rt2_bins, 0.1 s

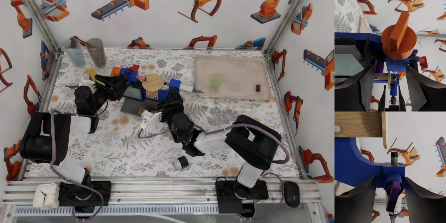R 336 -31 195, 94 34 -2, 2 0 100, 44. L 401 163 190, 87 -50 -4, 4 0 100, 50. Camera -172 7 954, 49 -2 -87, -1 -100 2

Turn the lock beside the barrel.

0 128 128 128 128 128 129 138 128 128 129 128 128 128 115
